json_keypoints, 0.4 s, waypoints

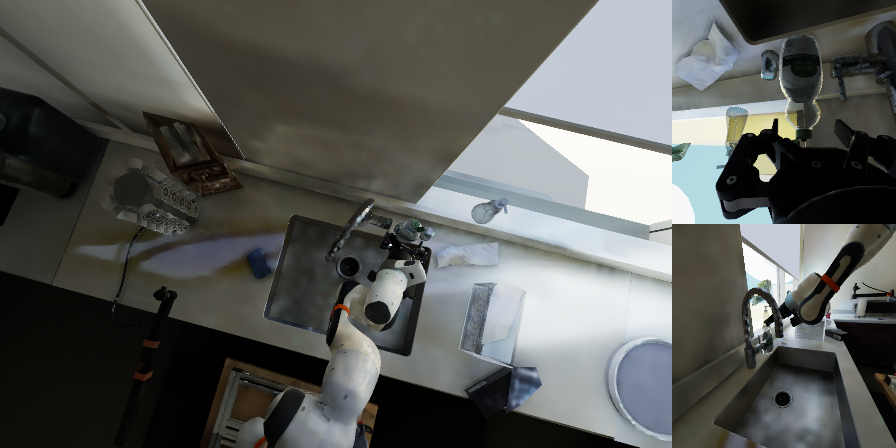R 690 -210 204, 76 -19 -62, 25 97 1, 83. Camera 449 -28 1356, 19 5 -98, 27 -96 0
{"arm": {"points": [599.2, -187.1, 278.6, 677.6, -259.2, 203.1, 702.9, -159.9, 204.1]}}

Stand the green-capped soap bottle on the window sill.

{"arm": {"points": [644.9, -195.8, 245.3, 723.9, -268.9, 171.7, 749.2, -170.2, 171.5]}}
